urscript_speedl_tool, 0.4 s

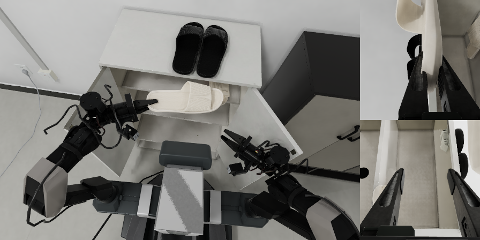R 173 672 291, -78 -1 63, 2 -100 1, 49. L -72 568 358, 95 -1 30, 1 100 1, 11. Camera 576, 2 89 46, 100 -2 0

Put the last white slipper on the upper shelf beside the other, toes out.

speedl(in_tool([0.004, -0.004, 0.000, 0.00, 0.01, 0.00]), a=5) # right
rq_move(134) # right
speedl(in_tool([0.012, 0.151, -0.001, -0.05, 0.58, 0.02]), a=5) # left
rq_move(255) # left
